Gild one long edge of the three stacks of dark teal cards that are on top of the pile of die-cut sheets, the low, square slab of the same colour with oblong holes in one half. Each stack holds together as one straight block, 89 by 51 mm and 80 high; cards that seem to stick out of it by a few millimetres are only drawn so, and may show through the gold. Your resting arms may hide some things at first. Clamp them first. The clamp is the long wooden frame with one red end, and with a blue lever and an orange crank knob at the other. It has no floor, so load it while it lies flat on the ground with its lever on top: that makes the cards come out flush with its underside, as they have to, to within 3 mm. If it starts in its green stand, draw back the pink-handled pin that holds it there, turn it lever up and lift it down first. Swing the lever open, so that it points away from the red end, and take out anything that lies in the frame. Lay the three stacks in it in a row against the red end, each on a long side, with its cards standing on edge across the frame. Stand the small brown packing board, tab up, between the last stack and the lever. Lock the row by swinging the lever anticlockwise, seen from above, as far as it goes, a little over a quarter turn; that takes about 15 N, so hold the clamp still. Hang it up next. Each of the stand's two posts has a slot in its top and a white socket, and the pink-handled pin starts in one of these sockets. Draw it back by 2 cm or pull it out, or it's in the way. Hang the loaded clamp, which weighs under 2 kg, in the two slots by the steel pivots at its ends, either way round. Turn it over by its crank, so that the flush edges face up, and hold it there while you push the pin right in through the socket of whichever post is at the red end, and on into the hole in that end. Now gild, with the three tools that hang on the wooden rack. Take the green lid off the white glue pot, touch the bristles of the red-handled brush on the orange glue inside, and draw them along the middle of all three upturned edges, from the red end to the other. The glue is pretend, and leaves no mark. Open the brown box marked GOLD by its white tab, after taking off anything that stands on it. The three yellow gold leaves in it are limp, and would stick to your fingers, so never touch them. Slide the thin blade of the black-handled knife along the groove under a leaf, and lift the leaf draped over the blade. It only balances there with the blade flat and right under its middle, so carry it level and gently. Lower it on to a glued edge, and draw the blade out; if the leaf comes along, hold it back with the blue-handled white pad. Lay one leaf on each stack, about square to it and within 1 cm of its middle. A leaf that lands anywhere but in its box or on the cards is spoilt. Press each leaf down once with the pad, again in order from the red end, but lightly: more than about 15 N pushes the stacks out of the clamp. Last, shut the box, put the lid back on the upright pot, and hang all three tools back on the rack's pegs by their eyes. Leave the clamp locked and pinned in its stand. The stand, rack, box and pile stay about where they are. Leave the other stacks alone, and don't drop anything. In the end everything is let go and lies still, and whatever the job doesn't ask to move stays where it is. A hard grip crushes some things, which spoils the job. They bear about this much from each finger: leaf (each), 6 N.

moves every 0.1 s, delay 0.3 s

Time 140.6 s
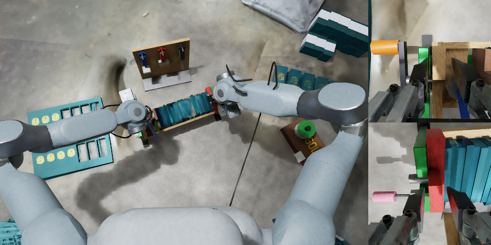C576 R532794349492596527407502463030e597661297 L455793332491597524593500536030e388678278

R502502499 L499502498
R505480496499504500516 L498481494501504500517
R507459493498507501516 L498459490502507499517
R504461503497512503512 L497463495504513498511
R502477508496516503500 L496478499506518497500
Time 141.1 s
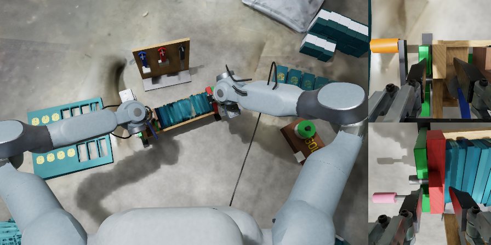C576 R533793348493596525407502464036e598661297 L454792330491597524594500535035e387678277

R506488510495517502500 L490490496505518498500
R508491513495518503500 L489493495505518498500
R508493514496518503500 L489495497505518498500e481491471
R509495513496519502500 L488498496504517498500e483492471
R508498511495519502500 L489500496505517497500
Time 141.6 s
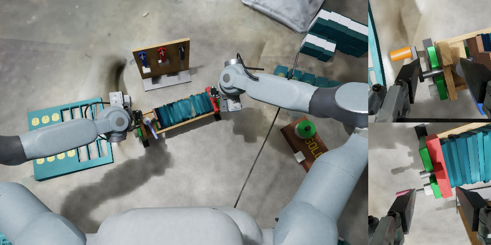C576 R536781348494598518401496489049e602656295 L451780329503594533599494508049e376668267

R508499512495518502500 L488500497505517498500
R507500511495518502500 L487502495504517498500
R508501511495518502500 L487502499505517498500
R507502511495518502500 L484504498505517499500
R508502511495519502500 L485504498505517499500
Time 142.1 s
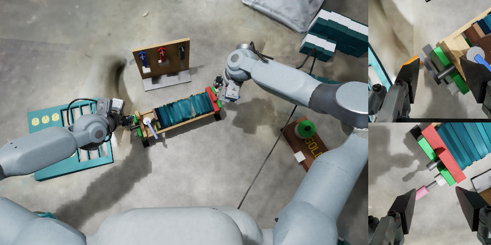C576 R540779353495599511403493524049e602657295 L447779327520590538596490474049e368663254

R508502511495519503500 L484504499505517498500
R508503511495518503500 L484504500505517498500
R509506511495518502500 L483507500505516499500
R508507510495519502500 L484508501505516498500
R508509510494519502500 L484510500505517498500
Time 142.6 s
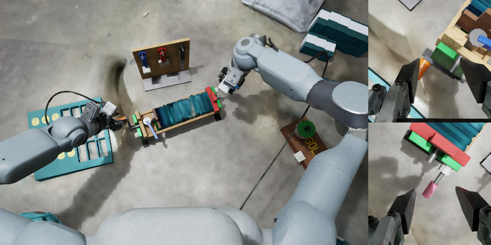C576 R543780358493600503417492555049e600660296 L442780325537585537581490442049e364659247

R508511510494518502500 L482512501506517499500
R508513510495517502500 L485514501506516499500
R508513509496516502500 L486515500504514499500
R506511506497512501500 L488512499503510499500
R504509504498509501500 L491510501502507500500e503509503
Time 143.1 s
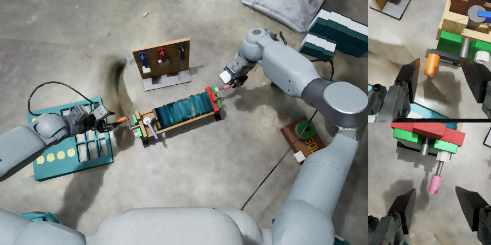C576 R547784363488599496439496579049e597666297 L436784324552580531558494419049e364659247

R502508504498507501500 L494510500501506500500
R503508503498506501500 L497506503502505499500
R502507503498506501500 L495506502502505499500
R503507503498506500500 L495507501502505499500
R502507503498506500500 L495508500502505500500
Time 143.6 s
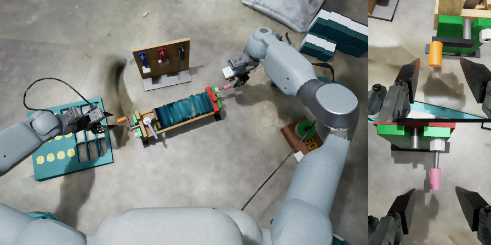C576 R549789365485599494455499589049e594671297 L432790323558577525543497410049e366663250

R501505502499504501500 L496506500501504500500
R501502501 L498502500
hold
hold
hold
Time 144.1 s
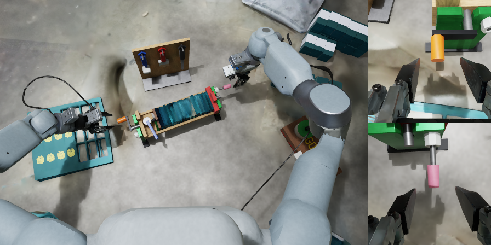C576 R550792366483598492462501593049e592673298 L430792323561576522536499407049e368665253

L507507502
L511513504
L512514504
L505509503
L504507503
L505507503
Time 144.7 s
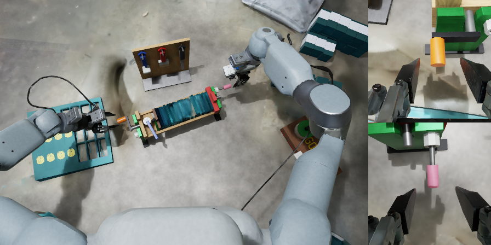C576 R550792367483598492463501593049e592673298 L433795324561576522535499406049e369667255

L506507502
L504506502
L504506503
L504506503
L505506503
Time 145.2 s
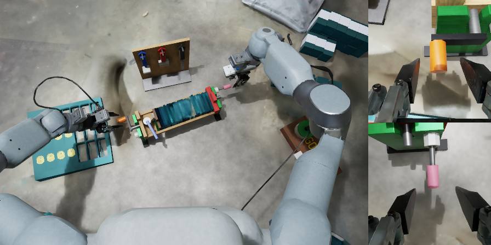C576 R550792367483598492463501593049e592674298 L435799325561576522535499406049e371670258

L503503502
L501501502501499500460
L500500502501499501460
L501500500500500500462
L501499499500500500481
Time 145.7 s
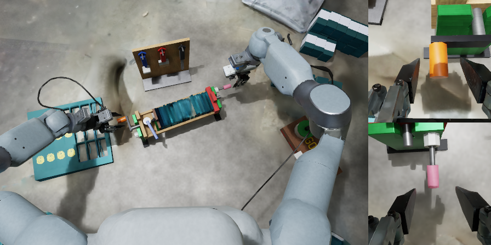C576 R550792367483598492463501593049e592674298 L437802326561576522535499406043e372672260

L501499500500500500480
L501500500500500500480
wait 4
L501496499
L501491499
L501487498
L501486498
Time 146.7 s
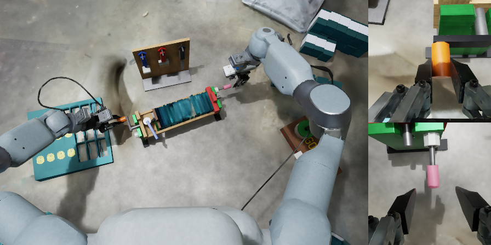C576 R550792367483598492463501593049e592674298 L437801326560576523536500407020e372671259

L502486497
L503486496
L503486494
L503486493
L504487492
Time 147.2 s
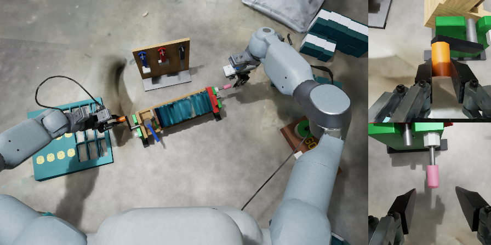C576 R550792367483598492463501593049e592674298 L437796325560576523536500407020e370668256

L504487491
L505488490
L506489489
L506492489
L507493488
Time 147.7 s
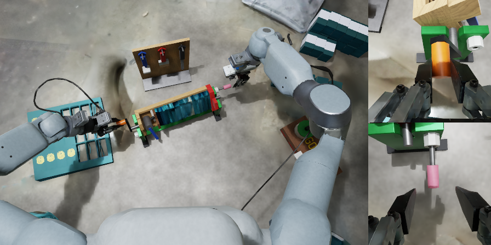C576 R550792367483598492463501593049e592674298 L439790319560577522536499407020e367664252

L508496487
L508498486
L509501485
L509504484
L509507485
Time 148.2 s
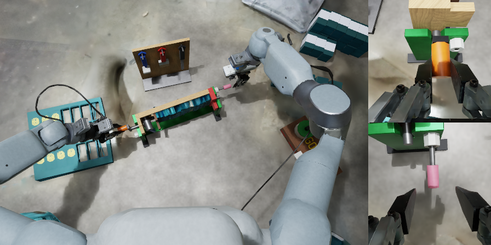C576 R550792367483598492463501593049e592674298 L441789313560577523536500407020e365662247

L508509485
L507510486
L507512487
L506513490e502510500
L504513492e502510500
